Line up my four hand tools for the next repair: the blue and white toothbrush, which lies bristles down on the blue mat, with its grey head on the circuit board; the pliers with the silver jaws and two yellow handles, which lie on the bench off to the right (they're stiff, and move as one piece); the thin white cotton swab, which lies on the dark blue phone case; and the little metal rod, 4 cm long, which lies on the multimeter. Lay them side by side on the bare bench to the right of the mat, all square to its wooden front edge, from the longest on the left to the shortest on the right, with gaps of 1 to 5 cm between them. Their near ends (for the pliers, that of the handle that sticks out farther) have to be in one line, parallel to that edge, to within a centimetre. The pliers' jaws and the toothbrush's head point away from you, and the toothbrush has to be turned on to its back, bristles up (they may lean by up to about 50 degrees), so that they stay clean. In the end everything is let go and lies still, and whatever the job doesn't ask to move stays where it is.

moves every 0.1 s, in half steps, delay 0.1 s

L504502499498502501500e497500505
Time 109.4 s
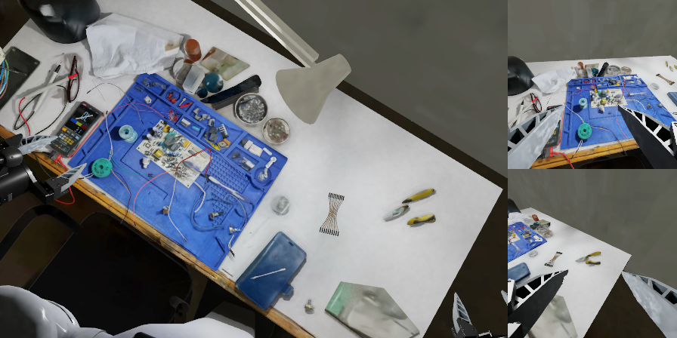C576 R600693239496558582600500504082e559624130 L411693303554559561576499435082e371608202

L516512499497510503500e493502517
L537524496492522507500e487506538
L552534492487532513500e483508556
L562540490486540515500e482510573
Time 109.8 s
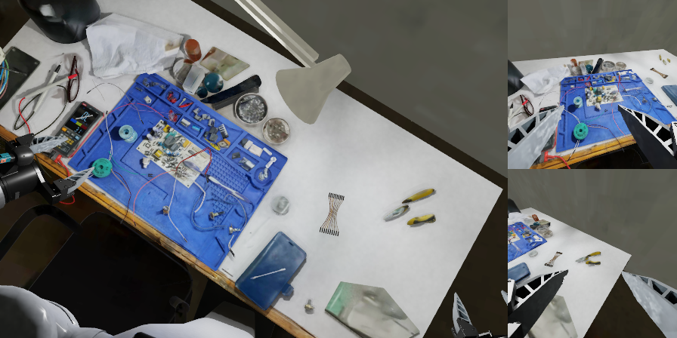C576 R600693239496558582600500504082e559624130 L416696302557563552569499427082e370609208

L572548487485546518500e483514590
L575552484484552522500e487518603
L579552483485556524500e495520615
L579552485487558525500e504524623
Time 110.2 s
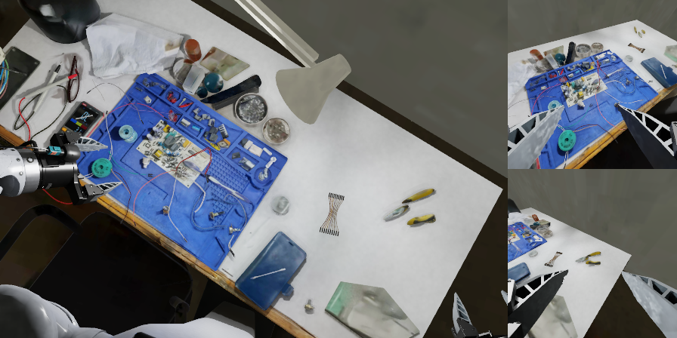C576 R600693239496558582600500504082e559624130 L430707299559577524540497409082e367612226

L581550484490558526500e516530627
L580546487492558528500e529532627
L581540490496556527500e543536625
L586536493500552525500e553540617
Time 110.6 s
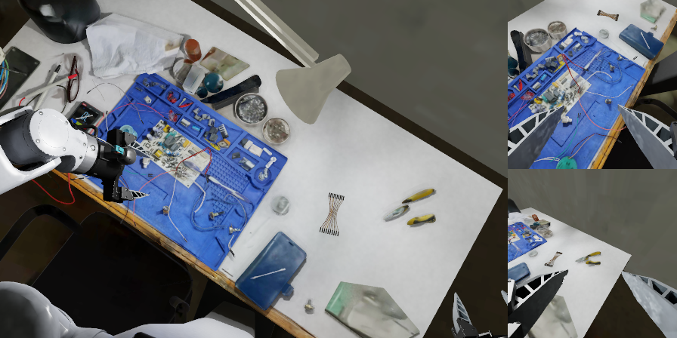C576 R600693239496558582600500504082e559624130 L444717296546589496501495400082e371617251

L589528496503548522500e563538610
L593518501506544519500e573536600
L593514501510540518500e577536588
L592508499511534513500e577534576
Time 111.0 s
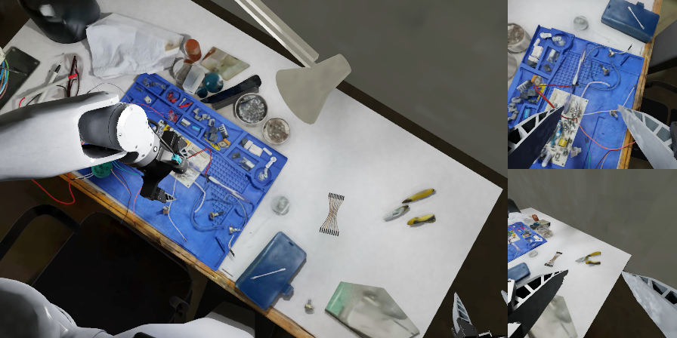C576 R600693239496558582600500504082e559624130 L461722296526596487470496405082e383625272

L588504492508528510500e575530562
L577502492509524508500e567526550
L566498491508518506500e556522536
L550498492505512503500e543516524
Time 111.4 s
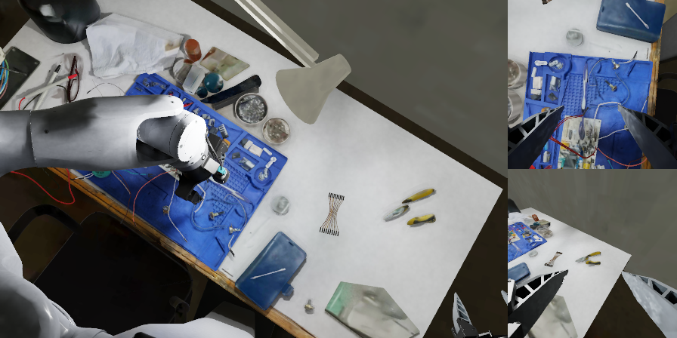C576 R600693239496558582600500504082e559624130 L477723295516598490453499412082e397630283

L532498494503508501500e526510515
L511500496e513504506
L504502499
hold
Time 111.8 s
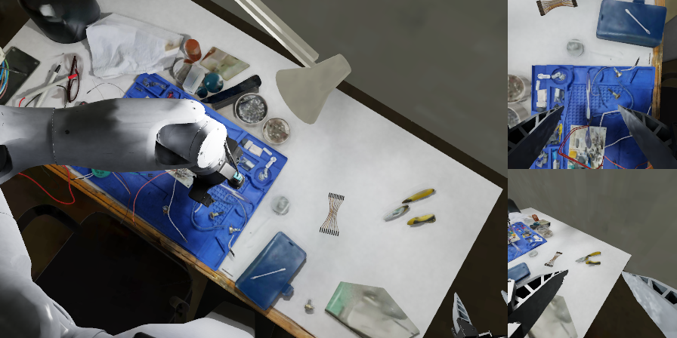C576 R600693239496558582600500504082e559624130 L482723295515599491448500414082e402632286

hold
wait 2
L497534509e504514499
L487594523500498500500e516538497
L477612520e517544494
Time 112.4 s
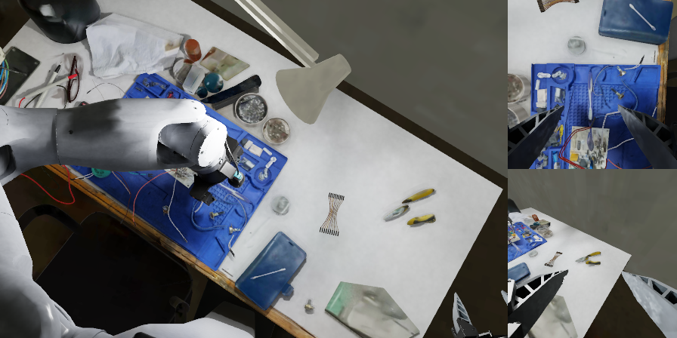C576 R600693239496558582600500504082e559624130 L482731298516598492449502414082e403635286

L480566504e510524497
L495518497
hold
hold
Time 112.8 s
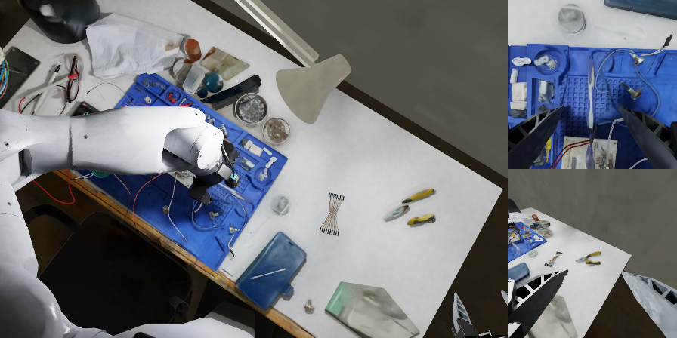C576 R600693239496558582600500504082e559624130 L480739298515599491449500414082e405639286

hold
hold
L501502502500500500460
L500506500500500500460
L500508500500500500460
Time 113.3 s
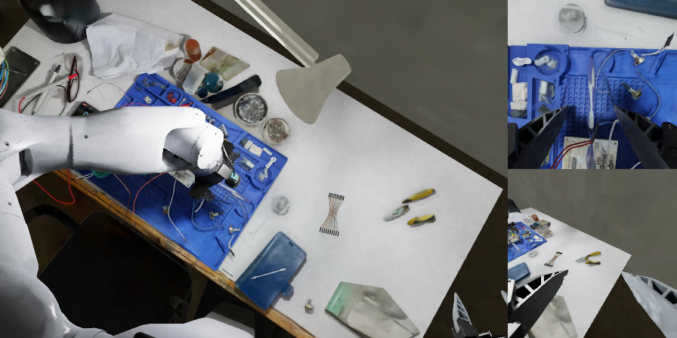C576 R600693239496558582600500504082e559624130 L480739298515599491449500414059e405639286

L499508498500500500478
L499508498500500500491
L499508498
L499508498
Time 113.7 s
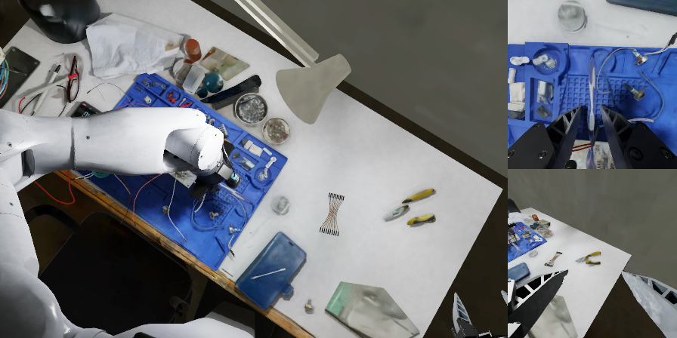C576 R600693239496558582600500504082e559624130 L480741298515599492449500414029e405639286

L500508500
L499508498
L499508498
L499508498
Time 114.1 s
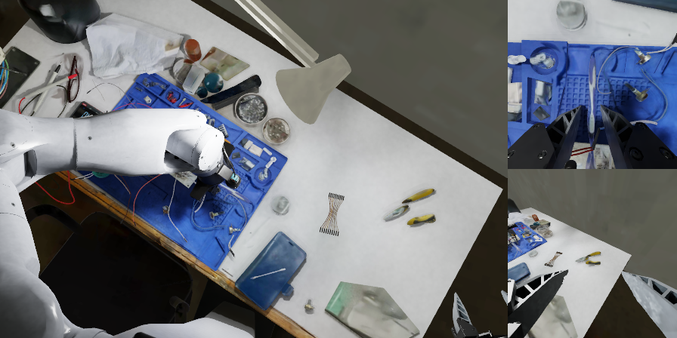C576 R600693239496558582600500504082e559624130 L480742298515599492450500414029e406640286

L500508500
L498508501
L500500500
hold
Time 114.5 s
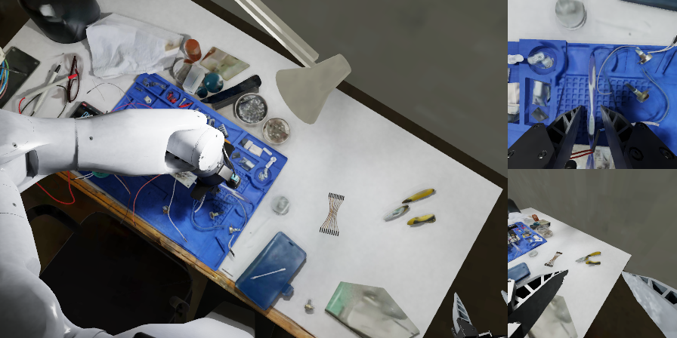C576 R600693239496558582600500504082e559624130 L480743298515598491449500414029e406640286

L500498500
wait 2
L498498501
L498498501500500500471
L498498501500500500471
L499498503500500500485
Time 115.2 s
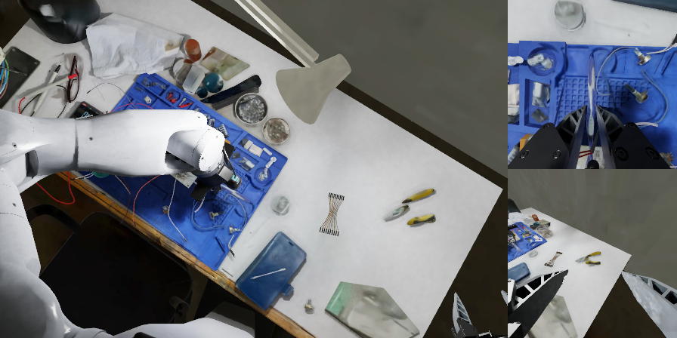C576 R600693239496558582600500504082e559624130 L480742298515598491449500414013e406640286

L499498503500500500490
L499498503500500500490
L499498503500500500490
L510496499
L522496495
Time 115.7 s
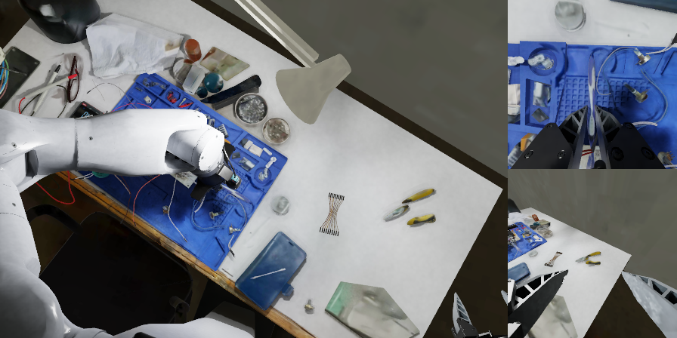C576 R600693239496558582600500504082e559624130 L480742298515598491449500414010e406640286

L531494492
L527494493
L525496492
L526498489
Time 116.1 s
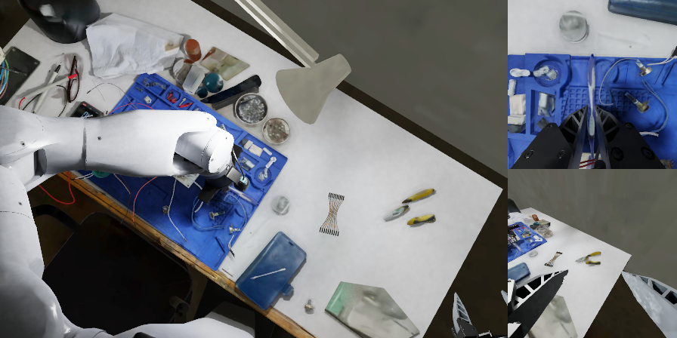C576 R600693239496558582600500504082e559624130 L485741297515599491449500414010e409641287

L529498486
L530498484
L528500482
L528500482
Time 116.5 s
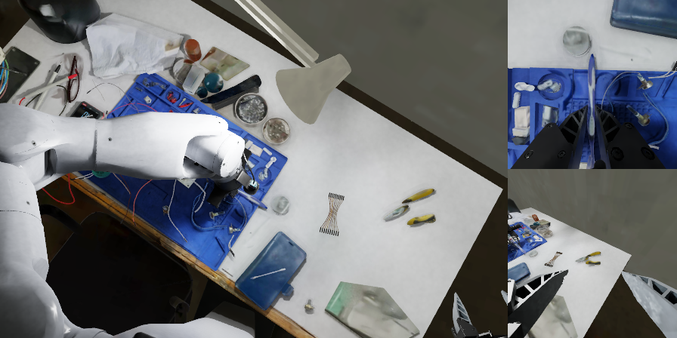C576 R600693239496558582600500504082e559624130 L490741295515599491449500414010e413642288

L528500482
L526500483
L528482482
L530464482
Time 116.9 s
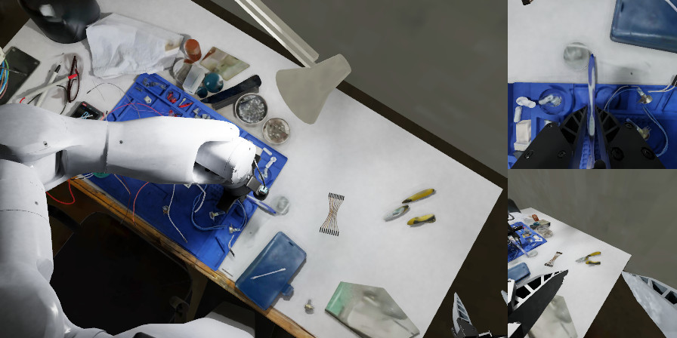C576 R600693239496558582600500504082e559624130 L495740292514599491449500414010e416643289

L530444484
L523434488
L520428491
L519428494
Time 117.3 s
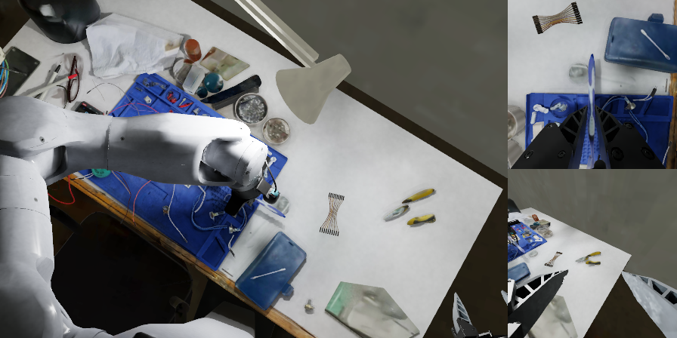C576 R600693239496558582600500504082e559624130 L499729288514599491449499414010e418641291

L512456498
L506486500
hold
hold
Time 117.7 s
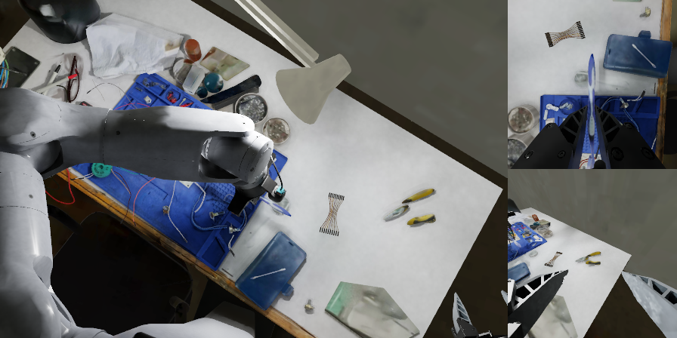C576 R600693239496558582600500504082e559624130 L501722288515598491449500414010e418638292

L502500499e499502498
L509502503503502495490e497504497
L520504510505506488490e492506496
L528504514505508482490e489510493
L536502520505508477490e486512490
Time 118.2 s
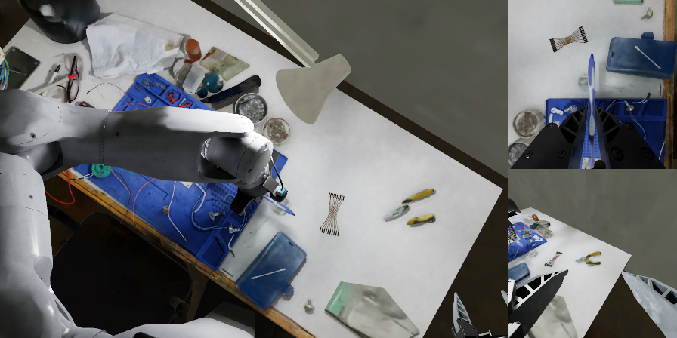C576 R600693239496558582600500504082e559624130 L506722290523597493446507416010e417639291

L541500522508510472490e484516488
L547498522510512467490e481518487
L549494522509512463490e481518485
L553486521509512461490e480520483
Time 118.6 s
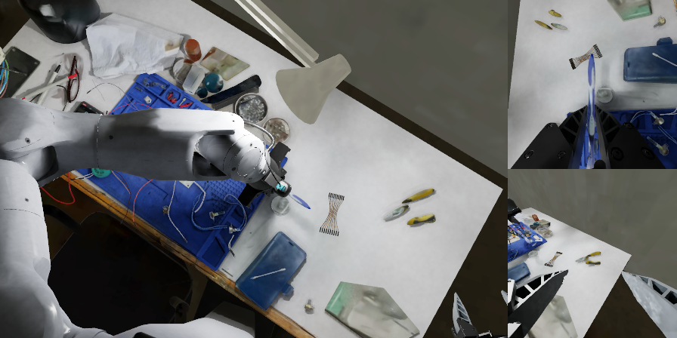C576 R600693239496558582600500504082e559624130 L515721294542591496442523422010e414641289

L551478521510512459490e477520482
L549470516510512455490e477520480
L542464514510512455490e474520479
L536458507509512455490e476520476
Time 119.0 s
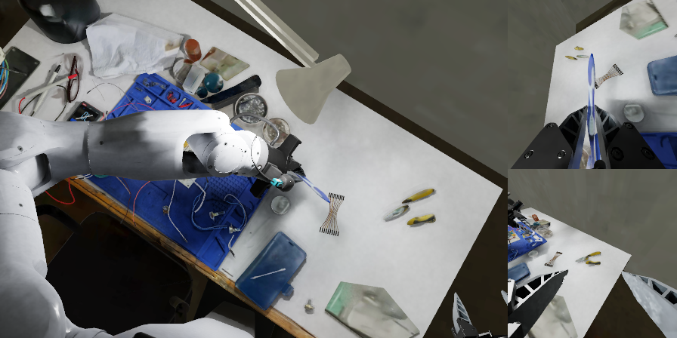C576 R600693239496558582600500504082e559624130 L527715298569573497446548431010e409645285

L528450501506512454490e476518476
L518444496505512452490e473516475
L506442494504510454490e473514475
L496442489503510457490e476512476
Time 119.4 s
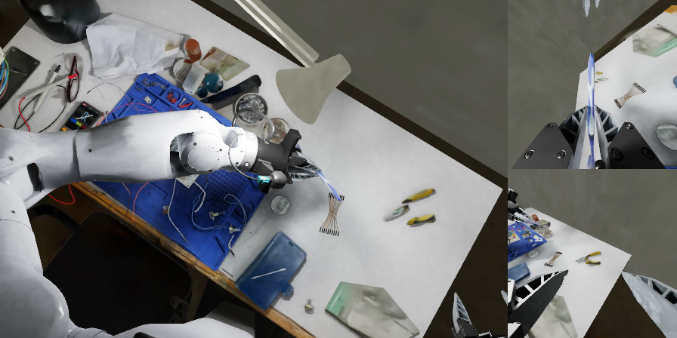C576 R600693239496558582600500504082e559624130 L533702297589544492461569439010e404648281

L487440487501510458490e476510476
L478442484498510461490e478510478
L471444482496510463490e478508478
L467450483498510467490e481506479
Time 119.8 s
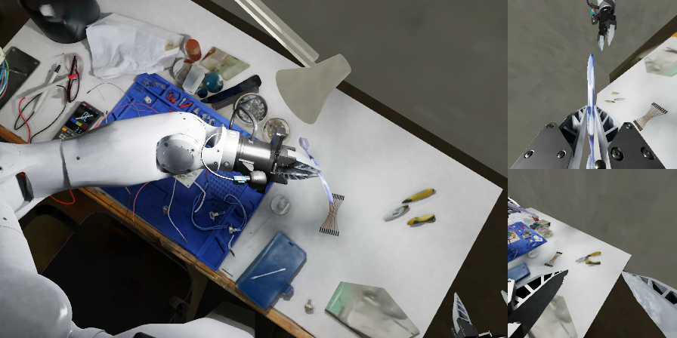C576 R600693239496558582600500504082e559624130 L531688293598514484479579442010e400650276

L465456484496508470490e484506482
L466460486496508474490e484504484
L468468485496508480490e487502485
L472474490497504484490e488502489
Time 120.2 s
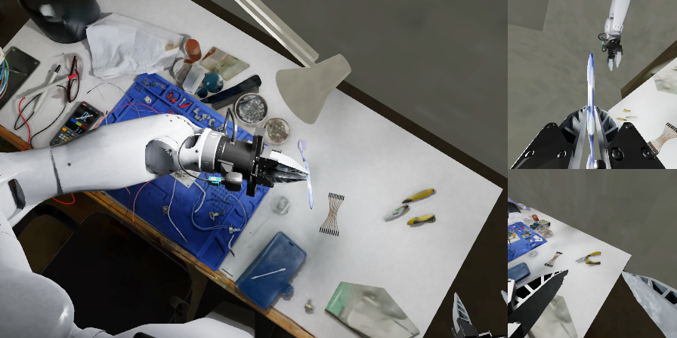C576 R600693239496558582600500504082e559624130 L523677289597491476493580441010e396651273

L477482495496502489490e491500490
L486490496498502492490e496500495
L496498499e499502498
hold
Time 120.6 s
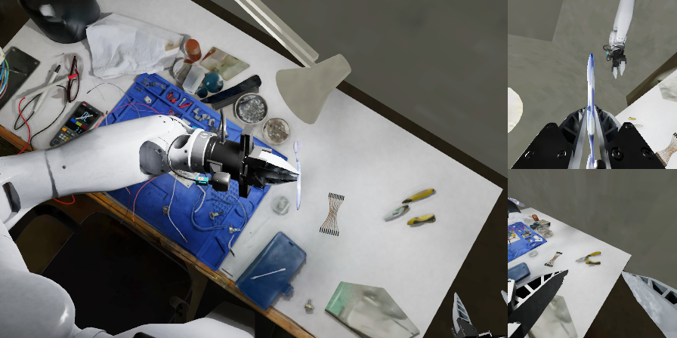C576 R600693239496558582600500504082e559624130 L520675288596485475497580440010e395651272

hold
hold
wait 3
R500498506501498497500e505498503
R500494521503490489500e520496508
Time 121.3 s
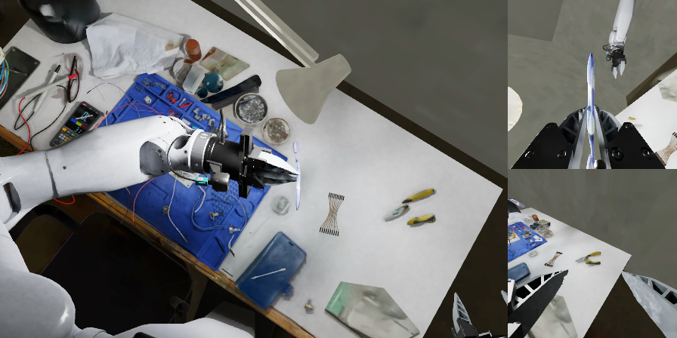C576 R600692239497558582600500504082e560624130 L520675288596485475497580440010e395651271

R499490542504478480500e542492520
R492484566508468472500e561488533
R480476587512458465500e576486547
R458470604515450462500e587484560
